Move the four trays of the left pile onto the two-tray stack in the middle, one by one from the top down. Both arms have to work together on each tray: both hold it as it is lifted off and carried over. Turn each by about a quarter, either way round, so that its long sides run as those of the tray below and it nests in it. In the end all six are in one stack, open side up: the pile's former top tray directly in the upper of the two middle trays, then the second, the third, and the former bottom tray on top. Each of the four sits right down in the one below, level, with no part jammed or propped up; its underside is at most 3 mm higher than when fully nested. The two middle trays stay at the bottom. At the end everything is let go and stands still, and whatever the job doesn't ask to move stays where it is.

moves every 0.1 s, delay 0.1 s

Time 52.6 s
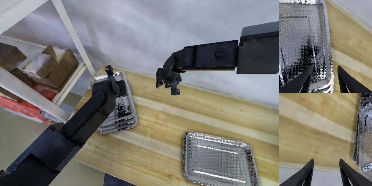C561 R530633332474596496404474487047e594537305 L481632325517588545596474513048e426598247

B506504520
B505504520
B505503519
B505503519
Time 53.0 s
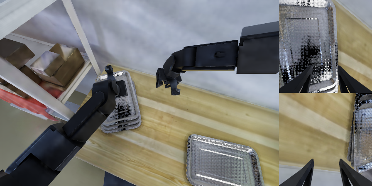C561 R530633332474596496404474487047e594537305 L481632325517588545596474513048e426598247

B506503519
B506504519
B506504520
B506504520
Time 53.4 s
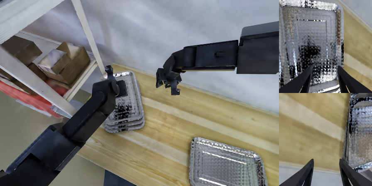C561 R530633332474596496404474487047e594537305 L481632325517588545596474513048e426598247

B506503520
B506503520
B506503519
B506503519
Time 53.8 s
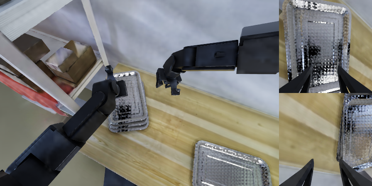C561 R530633332474596496404474487047e594537305 L481632325517588545596474513048e426598247

B506503519
B505503520
B505504520
B506504520
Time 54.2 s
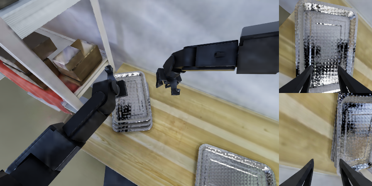C561 R530633332474596496404474487047e594537305 L481632325517588545596474513048e426598247

B506504520
B505502514
B504501508
hold
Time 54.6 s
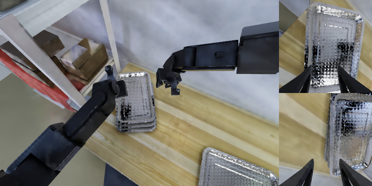C561 R530633332474596496404474487047e594537305 L481632325517588545596474513048e426598247

hold
hold
hold
R494502508502500500500 L496504501502501500500
R488505517503501500500 L493508502503501501500
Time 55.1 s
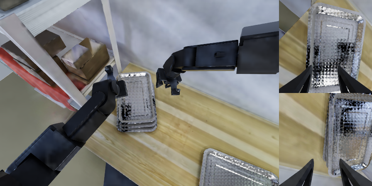C561 R531633333474597497404474488047e593538305 L481632326518587546596474512048e426598247

R480510524505501500500 L485516499503500502500
R471512526506500501500 L484519500504501501500
R477511514 L485519498501500502500
R483517513502501501500 L484523499501499503500
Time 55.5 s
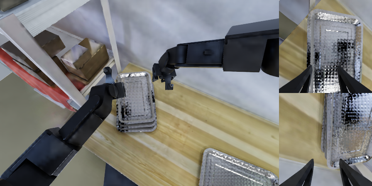C561 R525635343475597504404475488047e586540307 L478635327519583552596473507048e424599243

R484520516503501501500 L488523502503500502500
R485520512502501500500 L488525498
R488519503 L490526498
R493519500 L494522500
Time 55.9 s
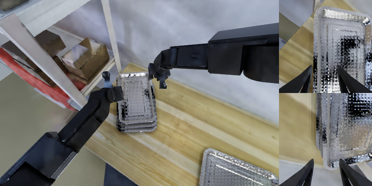C561 R521641349474596509404475488047e578544307 L475641328519581556596474505048e423599240

R496520497 L496522499
R494518495 L498519499
R492512495 L499514498
R492510495 L502512498
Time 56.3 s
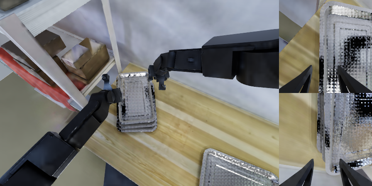C561 R521646351474596509404475489047e576548307 L473647329517581556597476506048e423599240

R492511494 L503511498
R492513494 L503513498
R492514493 L502513498
R493513493 L501513498
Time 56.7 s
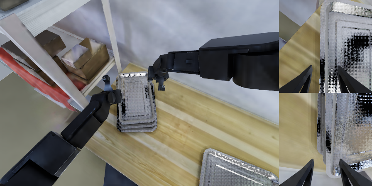C561 R521648352474596510404475489047e574549307 L473650329517581556597476506048e423599240

R493509493 L502509498
R493506493 L502506498
R492505493 L503504498
R491505493 L503504498
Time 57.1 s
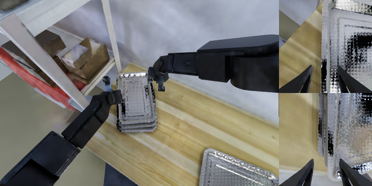C561 R521650352474596510404475489047e573551306 L473651329517582555597476506048e424600240

R491505493 L503504498
R493504493 L502503498
R497502496 L500502499
L500502499
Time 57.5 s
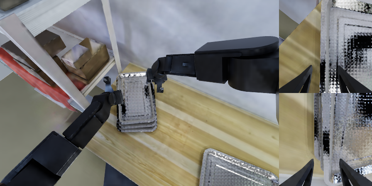C561 R519651350474596509404475488047e572552306 L473652329517582555597476507048e424600240

hold
hold
hold
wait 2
R499501500500501500486 L501501500501500500486
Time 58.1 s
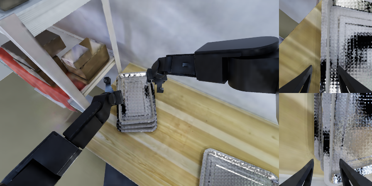C561 R519651350474596509404475488047e572552306 L473653329517582555597476507048e425600240

R498502501500501500486 L502503500501500500486
R496502500500500500482 L502504499499500500482
R497502501500500500490 L501503500499500500490
R498501502500500500490 L500501501500501500490
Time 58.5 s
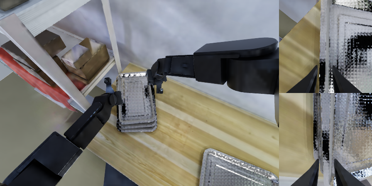C561 R519652349474596508404475488025e571552306 L474654329517582555597475507025e425600240

R500502502 L500501501
R500501502500500500481 L499500501500500500481
R499500501500500500483 L500499501500500500483
R499495501499500500487 L500493501499500500486
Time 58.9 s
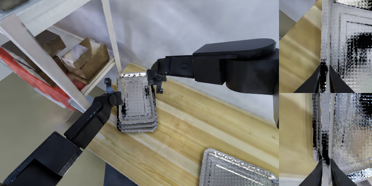C561 R519652350473596508404474488014e571553306 L474654329518582555597475507016e425600240

R498490500498500500487 L500487501498500500486
R498480501497500500487 L500477502498501500486
R499473502496501500490 L499469502497501500490
R497469498496500501490 L500466498498501500490
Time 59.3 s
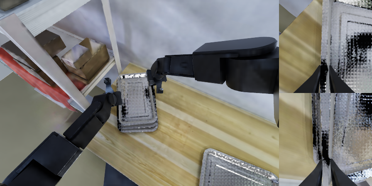C561 R519651347476597503404476489014e571551306 L474652326518586548596474510016e425600240

R499469493497500501490 L501465494499501501490
R500479491497501502490 L502475493
R500486494 L502484496502502501490
R499490495 L500489497
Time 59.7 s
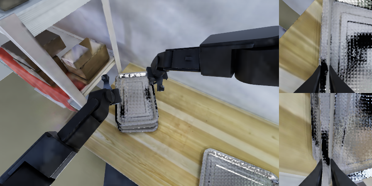C561 R519644344476597499403476490015e574546308 L474644323518588544596474511016e422599240

R499491494499500501490 L501488497502502500490
R498491495 L500489497
R498492498 L500489501
R499492500 L501490503
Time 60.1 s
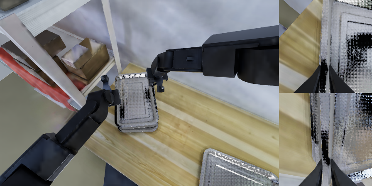C561 R519643342476597498403476490015e576546308 L474643321518588543596475511016e421599239

R500493500 L501491503
R500493501 L501491503
R499493501 L501491503
R500494501 L501492503
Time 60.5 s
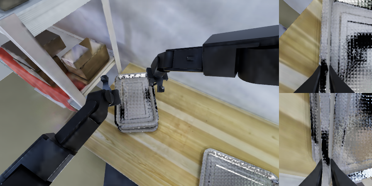C561 R519643342476597498403476490015e576545308 L474642320518588543596475511016e421598239

R500495501 L501495502
R500497501 L501498501
R499498501
R499498501
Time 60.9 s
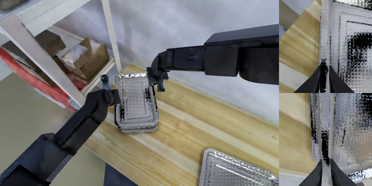C561 R519642342476597498404475491015e577545307 L474641320519588544596475510016e421598239

R499498501
R499498501
hold
R500498501
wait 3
B500500494
B499499488
B498498484
B497498481
B496497480
B495497480
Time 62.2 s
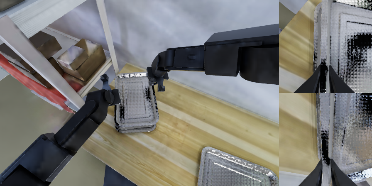C561 R519642342475597498404475491015e577545308 L474641321519588544596475510016e421598239

B495497480
B494497480
B494497480
B494497481
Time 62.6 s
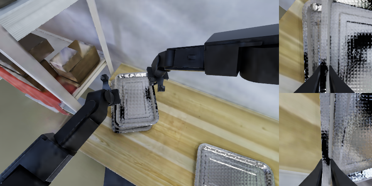C561 R519642342475597498404475491015e577545308 L474641321519588544596475510016e420598239

B494497481
B494497481
B494497480
B495497480
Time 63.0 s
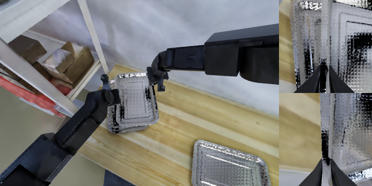C561 R519642342475597498404475491015e577545308 L474641321519588545596475510016e421598239

B495497480
B495496480
B494496480
B494496481
